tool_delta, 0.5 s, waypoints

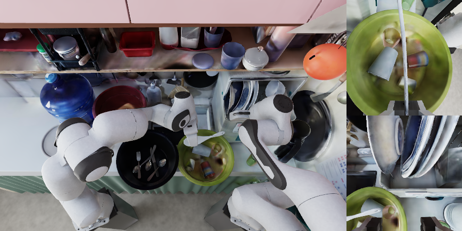R 350 833 471, -7 94 32, 100 7 2, 39. L 105 982 447, 22 93 -29, 7 -31 -95, 3. Camera 1233, 0 86 51, 100 0 0

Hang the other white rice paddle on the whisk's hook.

R519411526512511525499 L479497474485521476497
